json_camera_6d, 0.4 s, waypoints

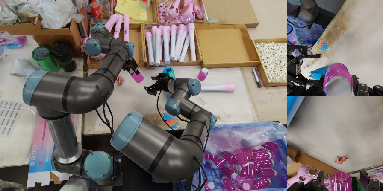R 29 -70 1141, -66 -10 75, -56 73 -39, 72. L -50 -127 1142, 59 67 46, -61 -1 79, 52. Camera 1146, 3 -44 -90
{"right": {"position": [0.029, -0.070, 1.141], "rotation": [0.508, 0.671, 0.541, -0.556, 0.735, -0.389], "gripper": 0.072}, "left": {"position": [-0.050, -0.127, 1.142], "rotation": [-0.534, 0.746, -0.397, -0.609, -0.013, 0.793], "gripper": 0.052}}

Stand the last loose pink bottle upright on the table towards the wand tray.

{"right": {"position": [0.066, -0.081, 1.144], "rotation": [0.246, 0.897, 0.367, -0.672, 0.430, -0.603], "gripper": 0.060}, "left": {"position": [-0.046, -0.104, 1.167], "rotation": [-0.240, 0.836, -0.493, -0.919, -0.032, 0.392], "gripper": 0.012}}
